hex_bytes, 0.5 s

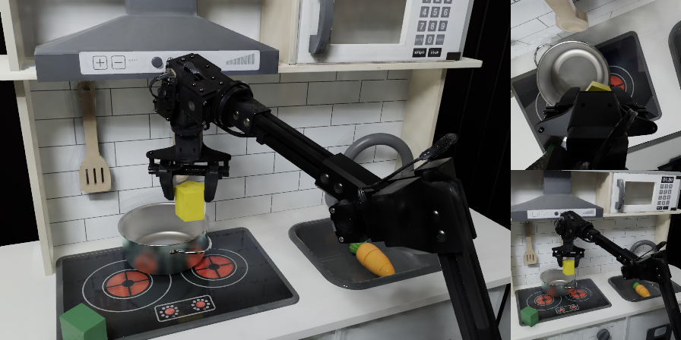R -73 242 523, -1 97 26, 100 1 2, 37. Camera 356, 2 38 93, 100 -4 0

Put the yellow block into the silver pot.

7AC6D782881B8067B7FFF
